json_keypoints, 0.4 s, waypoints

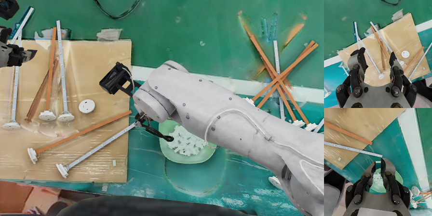R 432 67 61, 9 18 -98, 85 -53 -2, 13. L 508 368 174, 52 -18 -84, -33 -94 0, 59. Camera 183 -2 1017, 26 4 -96, 14 -99 0
{"right": {"points": [421.1, 45.3, 178.1, 418.3, 75.8, 60.9, 445.9, 58.6, 60.3]}, "left": {"points": [445.8, 389.6, 274.1, 494.9, 330.8, 173.7, 520.8, 405.1, 173.7]}}

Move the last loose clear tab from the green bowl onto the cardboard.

{"right": {"points": [443.4, 89.3, 174.3, 445.5, 127.3, 59.6, 471.7, 114.0, 59.4]}, "left": {"points": [445.6, 389.5, 273.9, 494.6, 330.5, 173.4, 520.7, 405.4, 173.4]}}
